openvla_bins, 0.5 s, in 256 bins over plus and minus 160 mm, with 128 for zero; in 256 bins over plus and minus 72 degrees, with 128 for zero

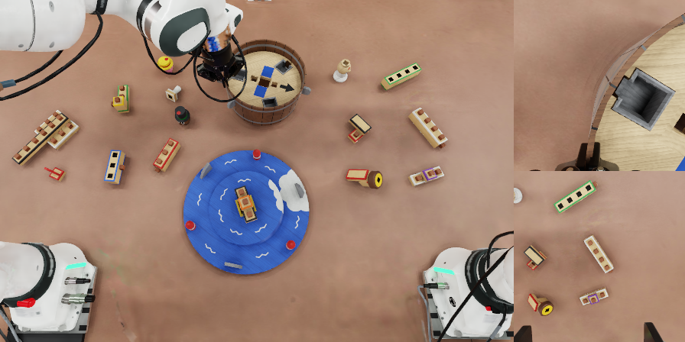R 535 -349 492, -3 46 89, 100 5 1, 88. L -91 -256 864, 6 31 95, 97 -23 1, 6. Camera 849, 0 -32 -95

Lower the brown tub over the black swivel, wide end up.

128 128 128 128 128 128 254 123 168 56 129 139 159 0
